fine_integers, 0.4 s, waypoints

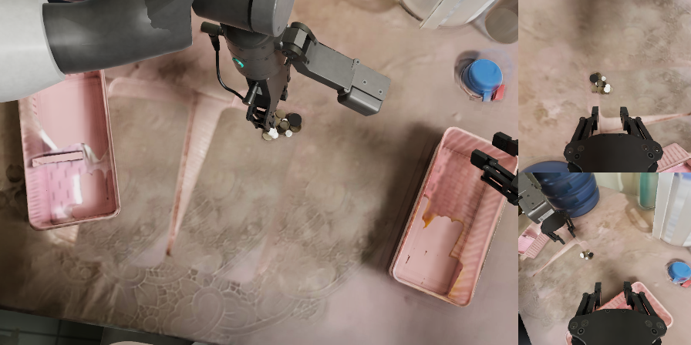R 355 -265 192, 49 68 -54, 69 -69 -24, 34. L 386 -11 112, -6 -21 -98, -98 21 1, 34. Camera 145 25 847, 20 -4 -98, 16 -98 8
35544,-26537,19219,-22309,-7570,-10454,3440,38574,-1111,11216,18603,-22998,1905,3350

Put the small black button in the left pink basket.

36470,-24094,18727,-21985,-8195,-9736,3304,39436,-2900,9205,13056,-28479,1012,3290
